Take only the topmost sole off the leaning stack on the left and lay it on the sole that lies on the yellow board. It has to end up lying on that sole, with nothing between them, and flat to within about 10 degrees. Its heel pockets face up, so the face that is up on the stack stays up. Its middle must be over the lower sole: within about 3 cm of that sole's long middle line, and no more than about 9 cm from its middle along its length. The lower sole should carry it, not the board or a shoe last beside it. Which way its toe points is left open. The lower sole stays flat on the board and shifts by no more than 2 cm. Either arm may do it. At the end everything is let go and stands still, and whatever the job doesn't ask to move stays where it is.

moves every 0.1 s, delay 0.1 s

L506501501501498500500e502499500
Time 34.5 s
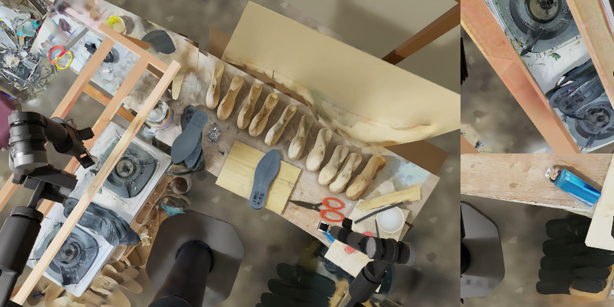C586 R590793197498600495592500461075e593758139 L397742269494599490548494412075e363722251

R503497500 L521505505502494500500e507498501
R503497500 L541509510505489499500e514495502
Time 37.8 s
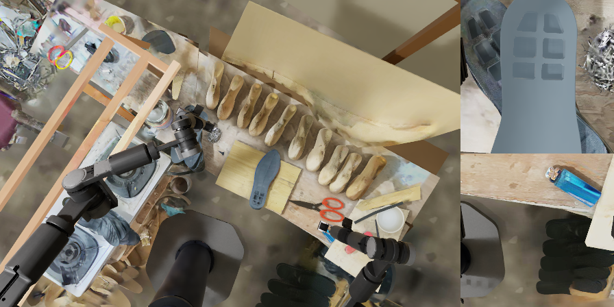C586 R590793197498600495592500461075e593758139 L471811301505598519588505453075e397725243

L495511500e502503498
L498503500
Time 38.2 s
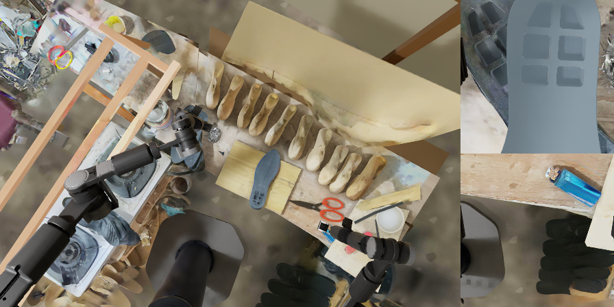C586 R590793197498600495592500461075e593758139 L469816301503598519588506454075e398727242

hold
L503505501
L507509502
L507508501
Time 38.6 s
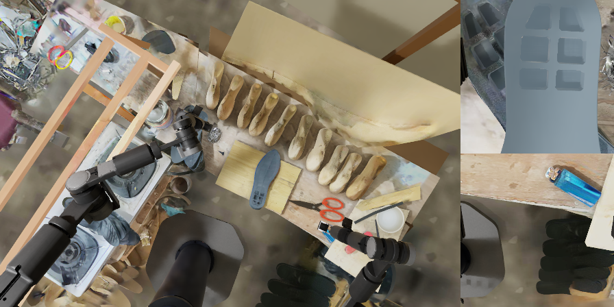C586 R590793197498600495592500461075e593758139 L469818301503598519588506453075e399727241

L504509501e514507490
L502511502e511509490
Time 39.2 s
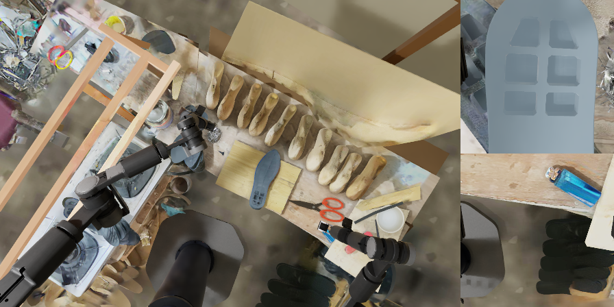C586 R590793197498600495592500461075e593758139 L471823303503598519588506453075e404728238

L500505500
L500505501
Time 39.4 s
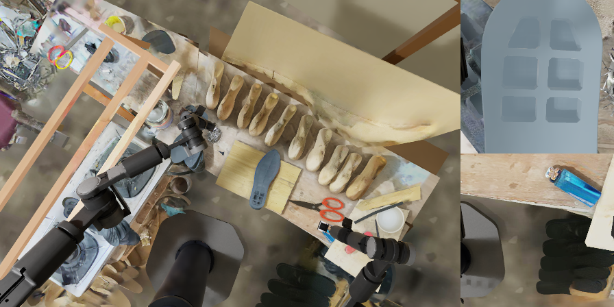C586 R590793197498600495592500461075e593758139 L471824303503598519588506453075e405728237

L500503501500501500491
L500500500500500500491
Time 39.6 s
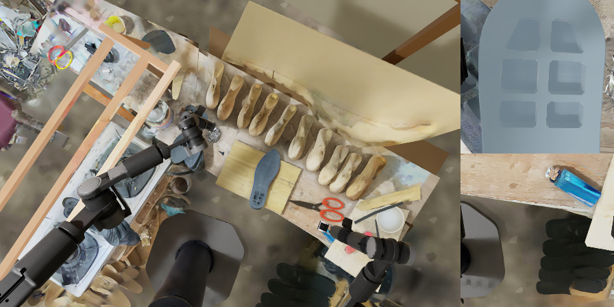C586 R590793197498600495592500461075e593758139 L471826303503598519588506453074e406728237

L500500500500500500481
L500500499500500500481
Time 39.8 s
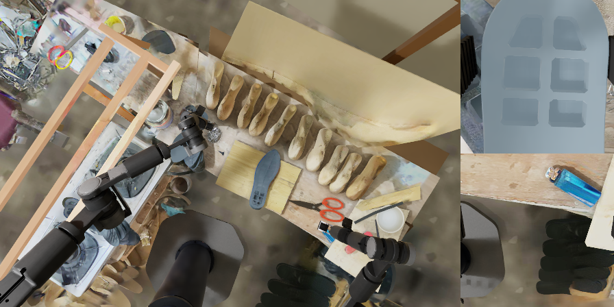C586 R590793197498600495592500461075e593758139 L471826303503598519588507453065e406728237

L500500500500500500483
L499500500500500500486
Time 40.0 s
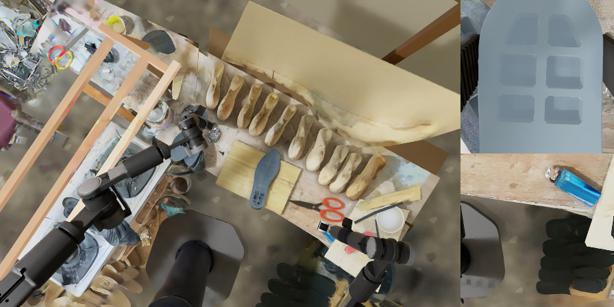C586 R590793197498600495592500461075e593758139 L472825303503598519588506453059e406728237

L500500500500500500491
L500500500500500500491e503501497
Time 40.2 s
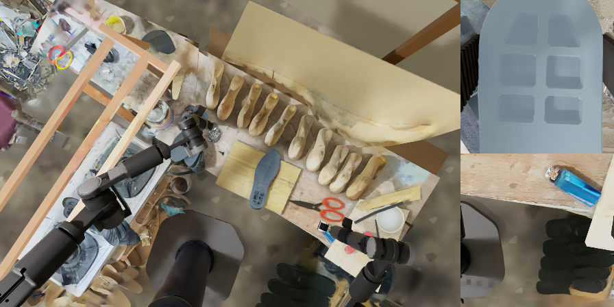C586 R590793197498600495592500461075e593758139 L472825303503598519588506453059e406728237

L500496500500500500491
L501494499
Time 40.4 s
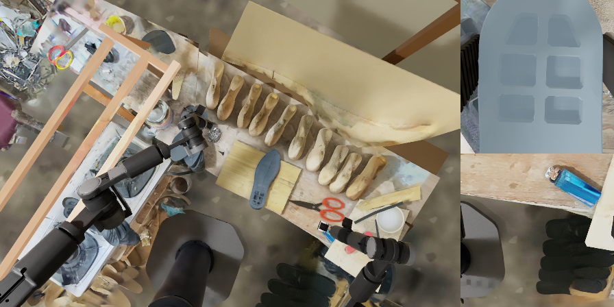C586 R590793197498600495592500461075e593758139 L471825303503598519588507453059e406729237

L501490499
L501488499
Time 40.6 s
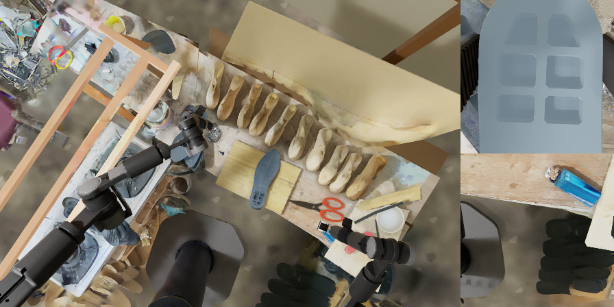C586 R590793197498600495592500461075e593758139 L472824302503598519588507453059e406729237

L501488499
L501488498
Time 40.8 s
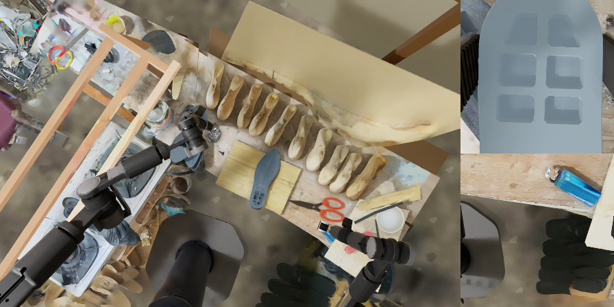C586 R590793197498600495592500461075e593758139 L472822302503598518588506453059e405729237

L501493499
L500498501
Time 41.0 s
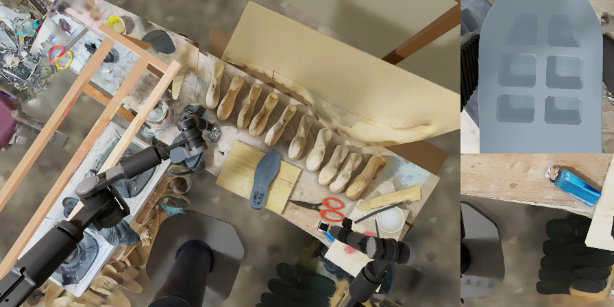C586 R590793197498600495592500461075e593758139 L472820301503598518588506453059e404729238

hold
hold
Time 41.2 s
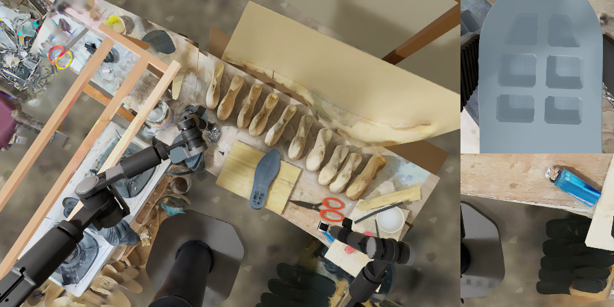C586 R590793197498600495592500461075e593758139 L472819301503598518588506453059e404729238

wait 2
L504498496501498499490
L509497492502497498490
L511496491503497498490
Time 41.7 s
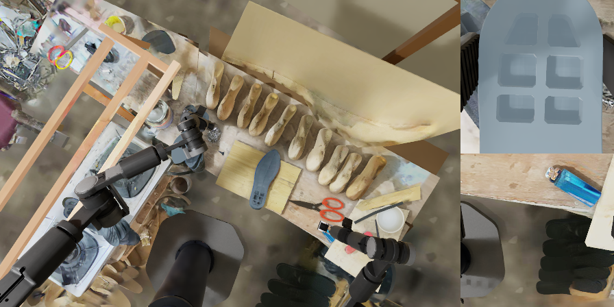C586 R590793197498600495592500461075e593758139 L473818301504598519589506454059e403729238

L510498490503497498490
L509498491503498498490
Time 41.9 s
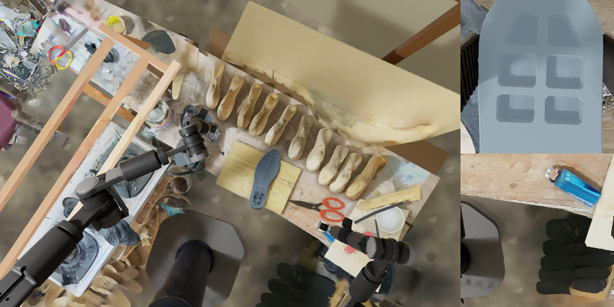C586 R590793197498600495592500461075e593758139 L476817299505597522590505458059e402732237

L508498491502497498490
L509498490503496498490
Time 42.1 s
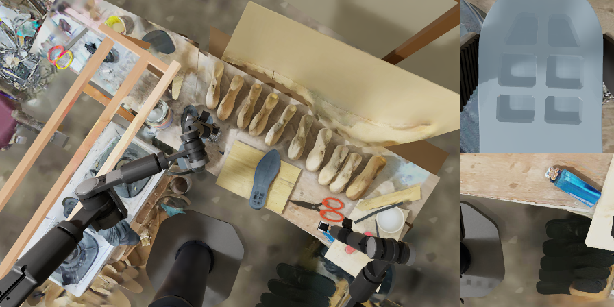C586 R590793197498600495592500461075e593758139 L477816297506597524591505460059e402734236

L510497490503497498490e503513490
L510498489502498498490e504513490
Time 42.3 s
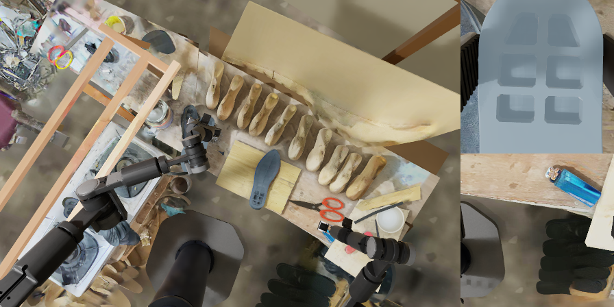C586 R590793197498600495592500461075e593758139 L479815296506596527593505463059e402736235

L510499490502497498490
L510498490503497498490
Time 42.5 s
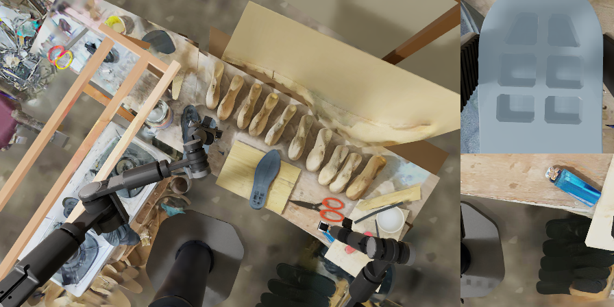C586 R590793197498600495592500461075e593758139 L481815294507595529594504465059e402739234

L509497491503497498490
L509498491502498499490
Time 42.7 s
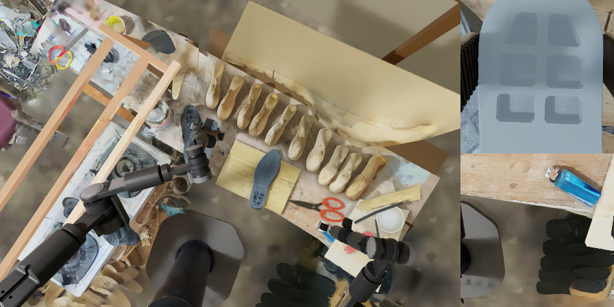C586 R590793197498600495592500461075e593758139 L482814292507595532595503468059e402740232

L508498492502498499490
L508497493502498498490
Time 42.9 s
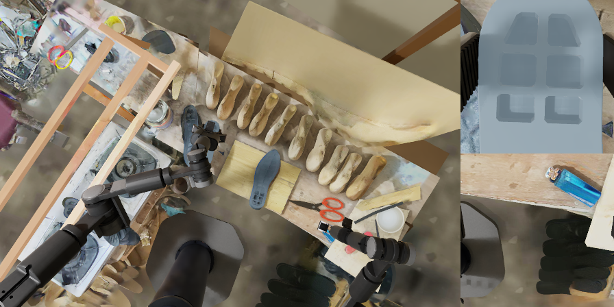C586 R590793197498600495592500461075e593758139 L484813291508594533595503470059e403741231

L507499493501498499490
L505499495501498499490e505506492
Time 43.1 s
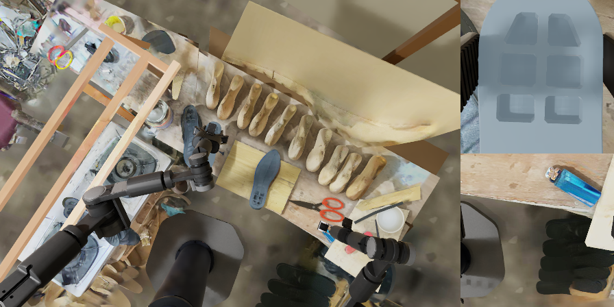C586 R590793197498600495592500461075e593758139 L486813289508593535596502471059e403742230

L505498495e504507492
L505500493501499499490
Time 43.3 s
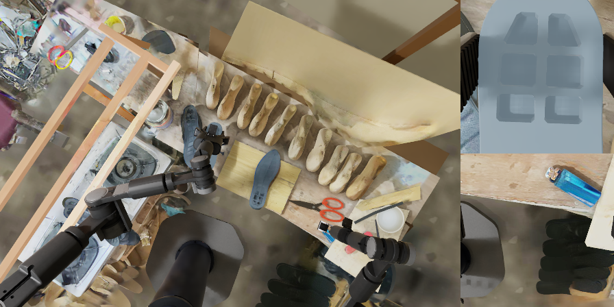C586 R590793197498600495592500461075e593758139 L486812289508593536596502472059e404743229

L505499495
L504500495501499499490
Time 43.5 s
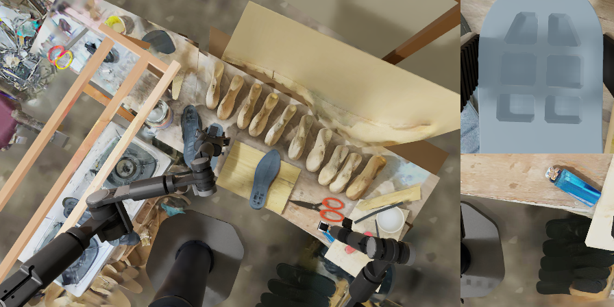C586 R590793197498600495592500461075e593758139 L487812288508593537596502473059e405744228

L504499496
L503500496501499499490
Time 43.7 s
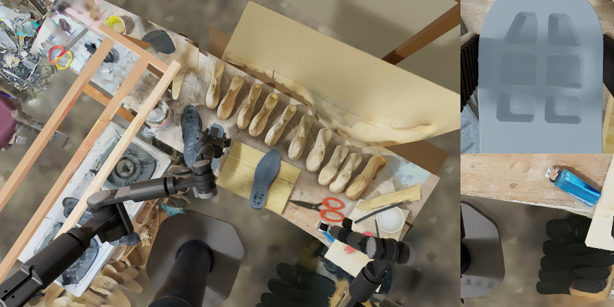C586 R590793197498600495592500461075e593758139 L488812287509592537597501474059e405745227

L503499497
L503500497500499500490
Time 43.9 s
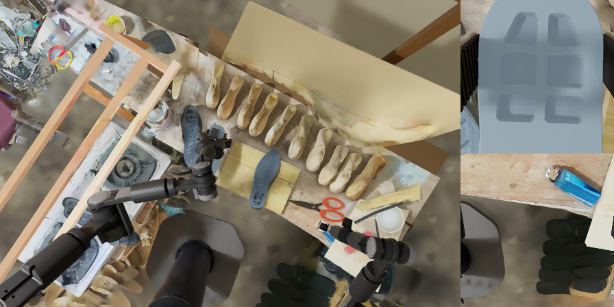C586 R590793197498600495592500461075e593758139 L489812286509592538597501475059e405745227

L503499498
L503499497501499500490
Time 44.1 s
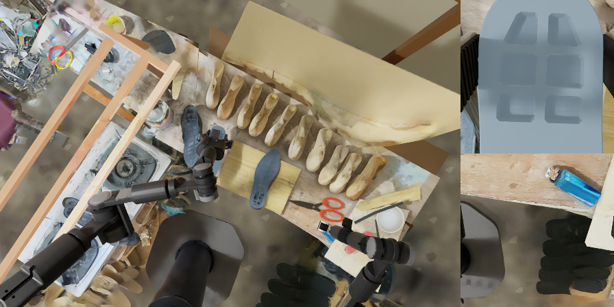C586 R590793197498600495592500461075e593758139 L490812285509592538597500476059e406745226

L502499498
L502499498
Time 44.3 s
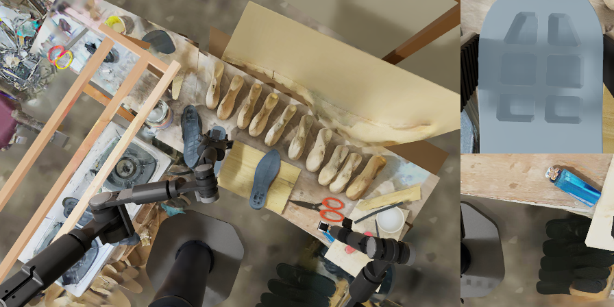C586 R590793197498600495592500461075e593758139 L490811285509592539597501477059e406745226

L502500498500500499490
L502500498
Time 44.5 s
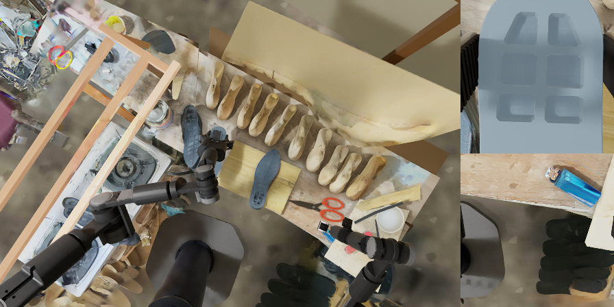C586 R590793197498600495592500461075e593758139 L490811285509592539597501477059e407745226

L501500498501499499490
L502499499
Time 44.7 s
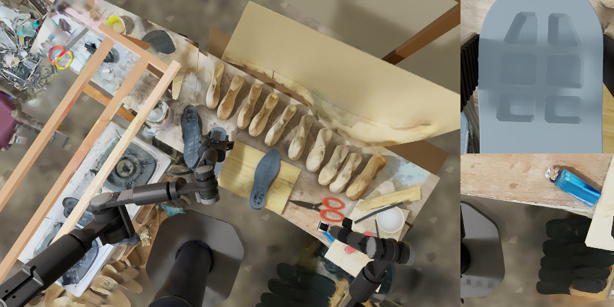C586 R590793197498600495592500461075e593758139 L491811285509591540597500477059e406746226

L502500498
L501500498
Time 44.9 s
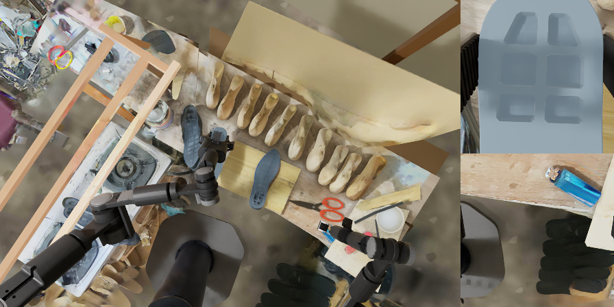C586 R590793197498600495592500461075e593758139 L491811284510591540597500477059e406746225

L501499498501499500490
L502499498e504503494
